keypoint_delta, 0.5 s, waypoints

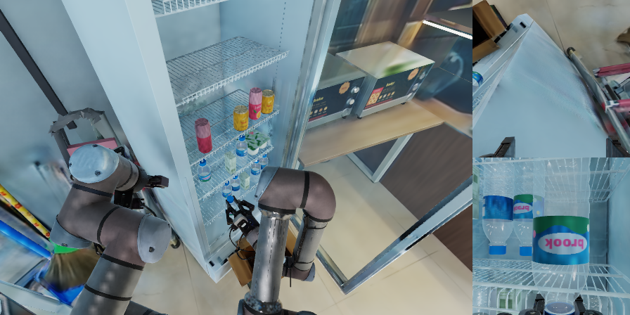R -29 858 546, -54 0 84, -84 0 -54, 30. L -284 594 439, -2 88 48, -100 -2 0, 87. Camera 1666, 0 73 68, 100 1 0

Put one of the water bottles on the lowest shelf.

R432516568475500483525500515
